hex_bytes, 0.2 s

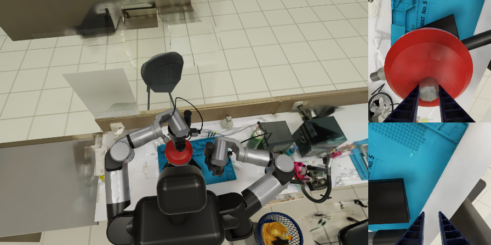R 127 1152 348, 0 100 0, 59 0 -81, 23. L -58 1054 458, 2 100 1, 33 0 -94, 30. Camera 1323, -2 86 51, 100 2 0

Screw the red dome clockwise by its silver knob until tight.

800800800800800800C7E80680180180D802B32FFF
